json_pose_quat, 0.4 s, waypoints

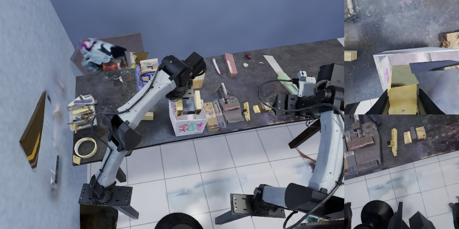R 275 -350 311, 48 3 -88, 0 -100 -3, 98. L 364 31 225, 33 0 -94, 10 -99 3, 25. Camera -142 26 927, 51 3 -86, 7 -100 0
{"right": {"position": [0.275, -0.350, 0.311], "rotation": [0.014, -0.969, 0.004, -0.247], "gripper": 0.098}, "left": {"position": [0.364, 0.031, 0.225], "rotation": [0.008, 0.984, 0.051, 0.169], "gripper": 0.025}}

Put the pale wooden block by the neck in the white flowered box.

{"left": {"position": [0.366, 0.026, 0.166], "rotation": [-0.044, 0.988, 0.060, 0.138], "gripper": 0.000}}
